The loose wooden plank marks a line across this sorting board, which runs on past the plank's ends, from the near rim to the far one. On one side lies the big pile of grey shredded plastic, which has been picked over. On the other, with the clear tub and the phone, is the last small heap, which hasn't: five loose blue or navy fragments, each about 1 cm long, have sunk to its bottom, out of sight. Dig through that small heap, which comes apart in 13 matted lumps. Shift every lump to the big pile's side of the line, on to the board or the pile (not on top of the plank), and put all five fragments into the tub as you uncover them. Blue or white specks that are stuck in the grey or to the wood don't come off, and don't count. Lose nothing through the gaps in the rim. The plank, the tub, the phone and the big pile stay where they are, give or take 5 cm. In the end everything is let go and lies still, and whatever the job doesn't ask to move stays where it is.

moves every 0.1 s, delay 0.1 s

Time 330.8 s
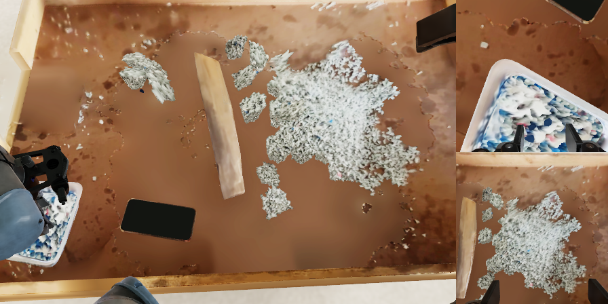C562 R574586336497587549600499509087 L420676307500600500538500408045

L527482595500490500500
L530489604500487500500
L532494609500485500500
L533496612500484500500
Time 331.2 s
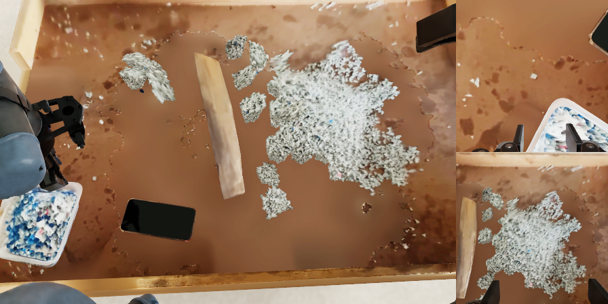C562 R574586336497587549600499509087 L425670328500600500545499411045

L533497613500484500500
L534497613500483500500
L534497613500484500500
L534497613500484500500
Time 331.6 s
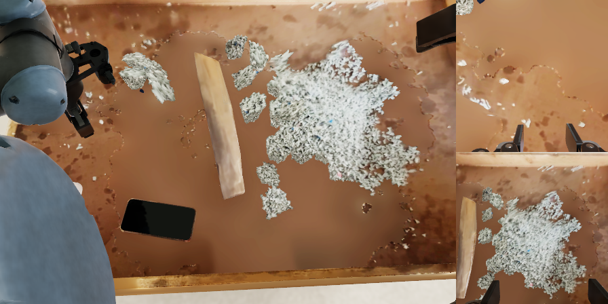C562 R574586336497587549600499509087 L433669355500600500557500418045

L532497608500486500500
L530498603500488500500
L525498584500491500500
L521499568500493500500
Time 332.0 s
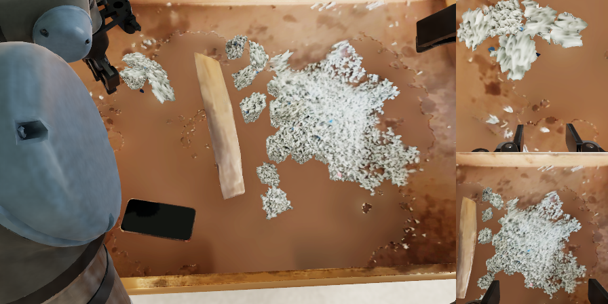C562 R574586336497587549600499509087 L440668382500600500567500425045

L514500545500496500500
L509500527
L505501514
L502501507
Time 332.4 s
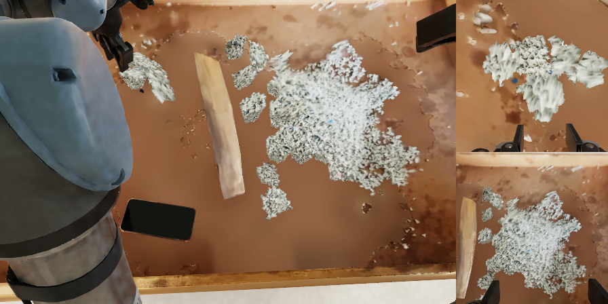C562 R574586336497587549600499509087 L444668394500600500570500428045

L501501503
hold
hold
hold
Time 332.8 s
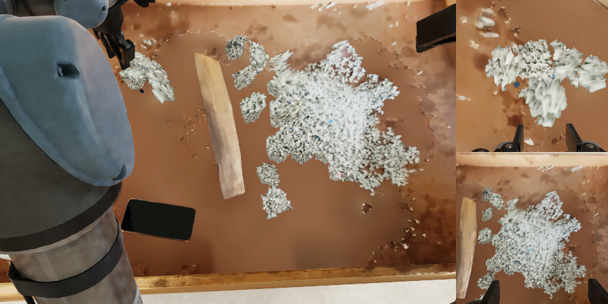C562 R574586336497587549600499509087 L444668396500600499570500428045

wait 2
L503505503500500500530
L506510506500500500530
L508524509500500500530
L509536511501500500530
